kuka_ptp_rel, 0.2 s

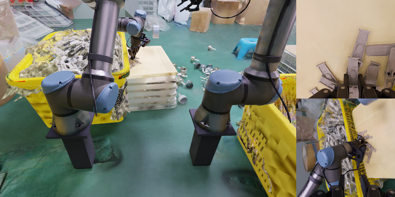R joints -91 -98 -97 -62 145 17, 575 -228 649, 17 80 -57, -12 -56 -82, 29. L joints -104 -127 -91 -48 103 107, 644 64 307, 11 18 -98, -86 50 0, 17. Camera -561 5 844, 80 -4 -60, -4 -100 1

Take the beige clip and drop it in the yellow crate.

R: GRIP(29.5)
L: PTP_REL {A1 -0.08, A2 0.20, A3 0.18, A4 -0.31, A5 0.02, A6 -0.19}
L: GRIP(0.1)
